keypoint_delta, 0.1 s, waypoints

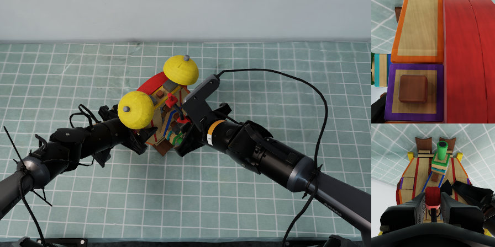R 1 661 290, -47 74 49, -71 1 -70, 21. L -106 720 317, 55 64 53, -70 1 72, 61. Camera 852, 0 92 40, 100 0 0

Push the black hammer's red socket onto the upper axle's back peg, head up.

R491495504479495488509494517 L500500500527500470471500529
